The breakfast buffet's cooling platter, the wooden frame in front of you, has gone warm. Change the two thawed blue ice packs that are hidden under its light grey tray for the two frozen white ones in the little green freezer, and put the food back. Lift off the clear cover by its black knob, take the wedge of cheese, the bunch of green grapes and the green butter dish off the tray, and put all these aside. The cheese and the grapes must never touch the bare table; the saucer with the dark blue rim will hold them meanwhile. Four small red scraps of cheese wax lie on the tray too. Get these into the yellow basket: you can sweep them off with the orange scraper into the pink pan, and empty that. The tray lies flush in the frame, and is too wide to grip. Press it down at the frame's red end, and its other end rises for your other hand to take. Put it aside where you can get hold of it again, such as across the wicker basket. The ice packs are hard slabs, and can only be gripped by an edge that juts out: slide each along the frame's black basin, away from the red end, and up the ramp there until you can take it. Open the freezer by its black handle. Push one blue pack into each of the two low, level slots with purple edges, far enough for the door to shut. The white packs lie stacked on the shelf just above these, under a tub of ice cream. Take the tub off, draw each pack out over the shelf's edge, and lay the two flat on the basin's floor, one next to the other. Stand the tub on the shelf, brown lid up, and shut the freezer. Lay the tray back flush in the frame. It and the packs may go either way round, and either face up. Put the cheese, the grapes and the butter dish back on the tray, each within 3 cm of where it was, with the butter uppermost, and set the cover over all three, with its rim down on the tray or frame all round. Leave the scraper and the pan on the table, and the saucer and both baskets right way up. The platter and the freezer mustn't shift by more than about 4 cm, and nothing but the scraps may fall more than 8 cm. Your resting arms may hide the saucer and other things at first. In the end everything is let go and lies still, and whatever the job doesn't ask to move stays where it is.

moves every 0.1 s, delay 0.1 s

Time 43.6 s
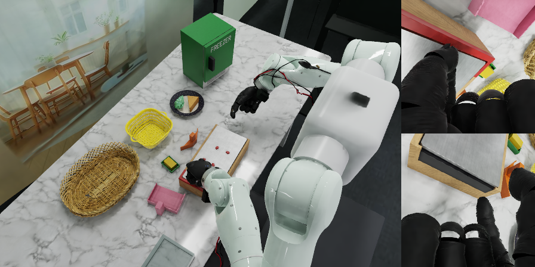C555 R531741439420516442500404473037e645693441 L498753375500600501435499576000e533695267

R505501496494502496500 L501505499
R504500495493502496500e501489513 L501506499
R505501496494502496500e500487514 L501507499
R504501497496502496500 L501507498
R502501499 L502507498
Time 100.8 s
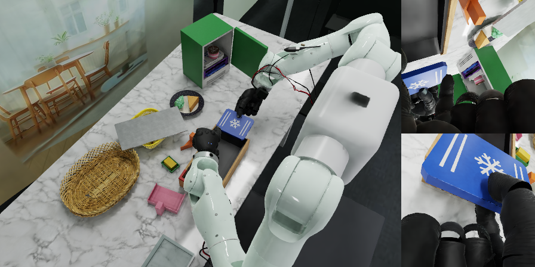C555 R533744438425507434497400493008e637668466 L507740406512590542489459591058e523701279

hold
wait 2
R503500508500509501497
R506499516500517502497
R512501519500519500497
R512501518500519500497
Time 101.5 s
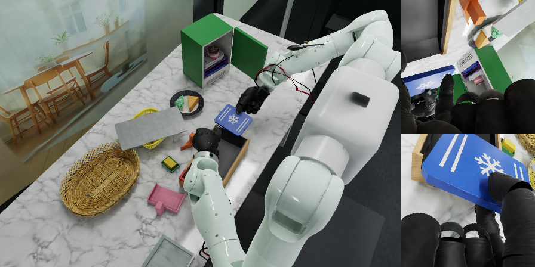C555 R533743443415505448498400494008e640664466 L507740406512590542489459591058e523701279

R512500518500519501497
R512501517499519501497
R511501517500519500497
R511502516500518500497
R510501515499518500497
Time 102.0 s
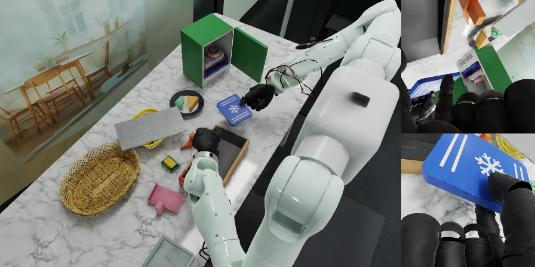C555 R536742453402502482499400495008e644656466 L507740406512590542489459591058e523701279

R510502516499519500497
R509502516500519500497
R509503516499519500497
R507502515499519501497
R506503516500519501497
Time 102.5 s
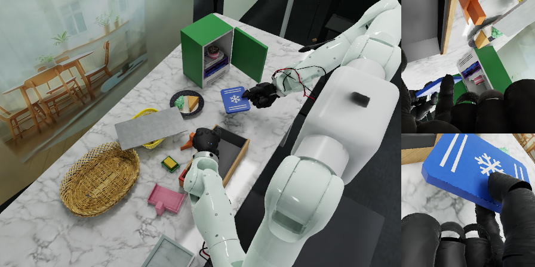C555 R540742464402499518500400496008e645655466 L507740406512590542489459591058e523701279

R504504515499519501497
R503504517499519501497
R502503517499519501497
R501502518499519502497
R499503520500520502497
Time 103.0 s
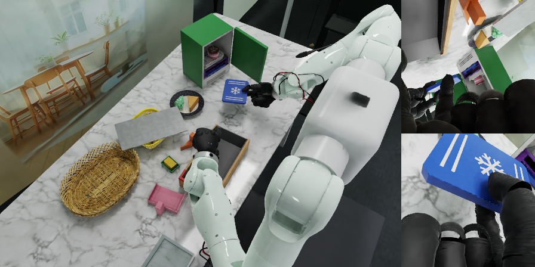C555 R542743474414498551500400496008e644662465 L507740406512590542489459591058e523701279

R498503521500520502497
R497503520500519502497
R497503521500519502497
R496503520500520502497
R495503520500520502497e487534487
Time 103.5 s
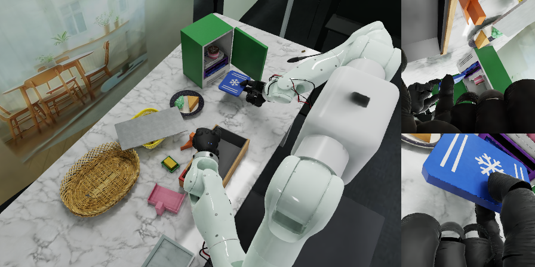C555 R541745484438496578502400496008e640675462 L507740406512590542489459591058e523701279

R492504521499517502497e485534485
R492506521499515502497
R495504515500509501497
R493502511500503500497
R494503511
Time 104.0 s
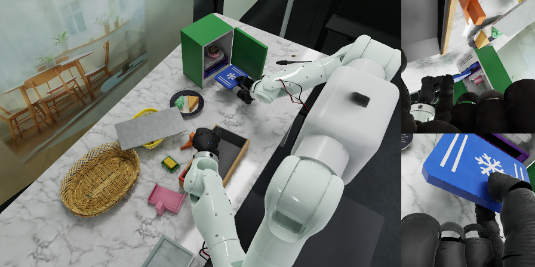C555 R538747493458495591503400496007e633687457 L507740406512590542489459591058e523701279

R493503510e497512491
R494502508e498513489
R498504506
R498503506
R497502506
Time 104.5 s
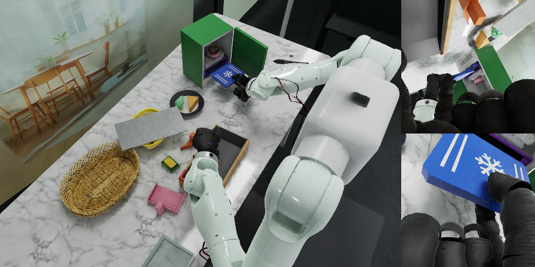C555 R535748497459496591503400496007e631691454 L507740406512590542489459591058e523701279

R496501506
R497501505e498507494
R498501502e499506494
R501502500
R502501500
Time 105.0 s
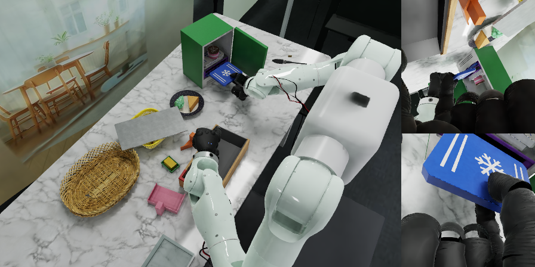C555 R533749499458495591503400496007e630693453 L507740406512590542489459591058e523701279

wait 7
R498500502
R496500504
R496500504
R496500504
R495500505
R494500504
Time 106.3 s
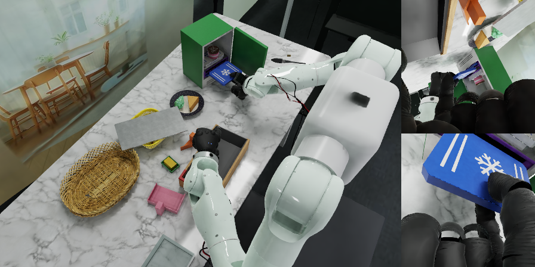C555 R532749501459496591502400496007e629693453 L507740406512590542489459591058e523701279

R494499504e496506495
R494500505e496506495
R496501504
R496501504
R494499505
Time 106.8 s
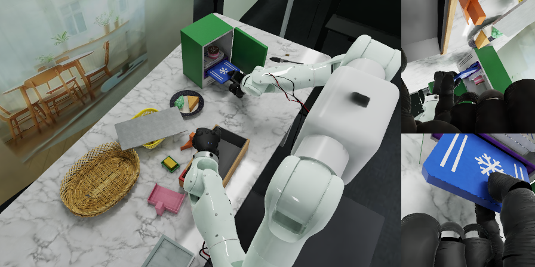C555 R530749503459496591502400496007e627695452 L507740406512590542489459591058e523701279

R495500505
R494500505
R494500505
R495499504
R495500504
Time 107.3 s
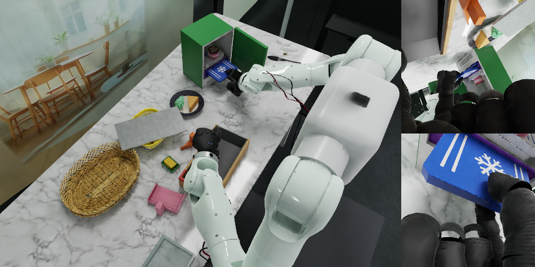C555 R528749505459495591502400496007e625695452 L507740406512590542489459591058e523701279

R494500505
R494500504
R494500504
R494500505
R495500504
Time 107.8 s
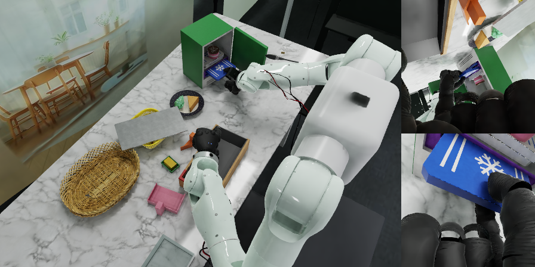C555 R526749508459495591503400496007e623696452 L507740406512590542489459591058e523701279

R495501504
R494501504
R495501504
R495500504
R494500504
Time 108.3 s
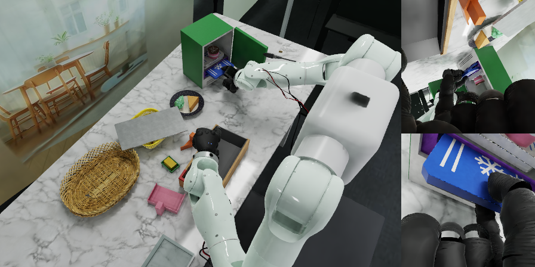C555 R524749510459495591503400496007e620696453 L507740406512590542489459591058e523701279

R495500504
R495501504
R494501504
R495500504
R497500502
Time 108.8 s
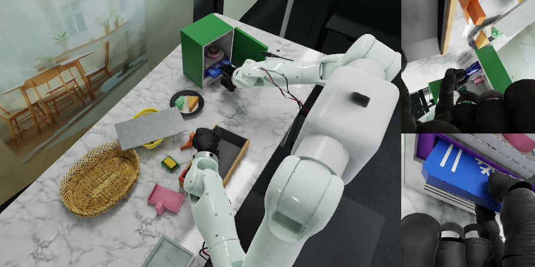C555 R522749512459495591503400496007e618696453 L507740406512590542489459591058e523701279

R498501500
hold
hold
R499500499500500501522
R499500499500500501522
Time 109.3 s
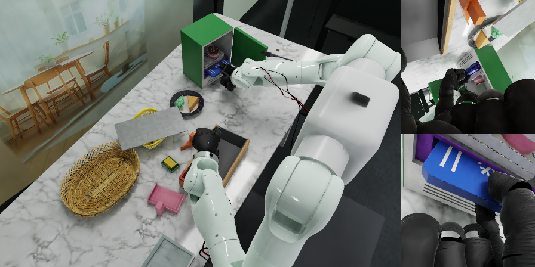C555 R522749513459495591503400496009e618697453 L507740406512590542489459591058e523701279

R499501499500500500511
hold
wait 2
R506501493
R512501487
R516501484
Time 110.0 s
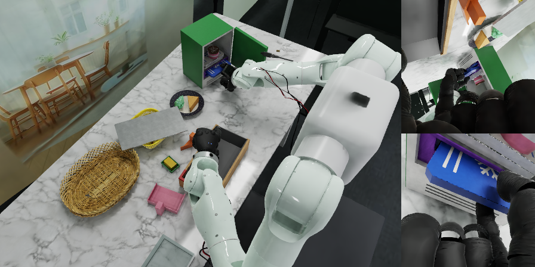C555 R523749511459495591504400496021e619697453 L507740406512590542489459591058e523701279

R516501485
R510502491498500498490
R505504497496500496490
R501503501495501496484
R500502502495501496489
